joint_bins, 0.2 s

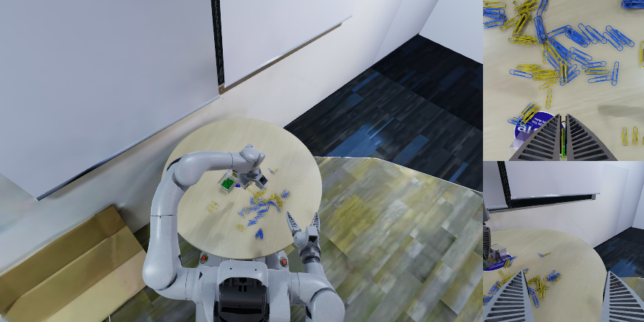R joints -142 5 8 -166 4 -23 8, 363 -256 165, 94 1 -34, 0 -100 -1, 119. L joints -46 4 131 -86 -41 27 -56, 533 4 92, 13 9 -99, -80 60 -5, 6. Camera -142 0 1317, 56 2 -83, 4 -100 0

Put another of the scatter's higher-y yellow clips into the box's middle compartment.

128 128 128 128 128 128 128 253 131 116 133 146 136 129 122 11
